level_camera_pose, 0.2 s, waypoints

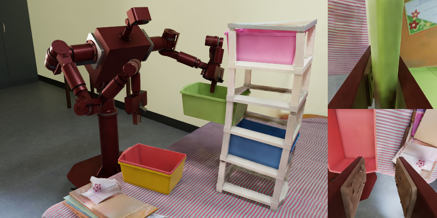R -135 576 1402, 0 100 0, -44 0 -90, 26. L 287 506 1700, -16 95 -26, -51 -31 -81, 8. Camera 1000, 0 34 94, 100 0 0
R466644601500600500456500410026 L572626675484595474449469419008

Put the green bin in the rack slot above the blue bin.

L575626673484595474449470419000
